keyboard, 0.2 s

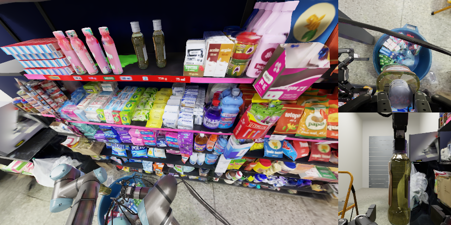R -497 970 175, -100 0 9, 9 0 100, 87. L -578 850 179, 0 100 0, -100 0 8, 34. Camera 1773, -6 70 71, 100 8 0

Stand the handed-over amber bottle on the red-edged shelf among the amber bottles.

R> a12 w1 L> x34
